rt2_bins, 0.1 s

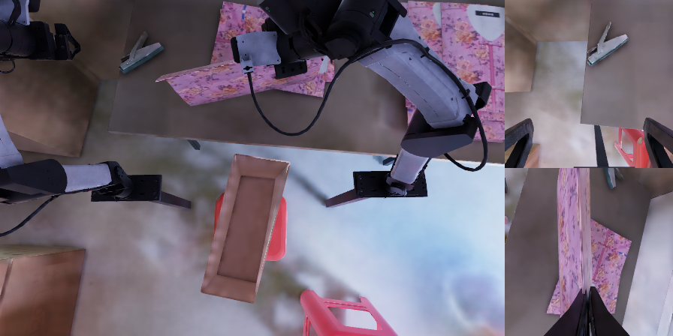R 226 -26 337, 40 43 -81, 84 18 51, 4. L 274 443 310, 47 1 -88, 0 -100 -2, 98. Camera -119 -8 849, 20 2 -98, -1 -100 -3

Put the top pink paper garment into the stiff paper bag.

0 128 128 128 128 128 128 255 128 128 128 128 128 128 0
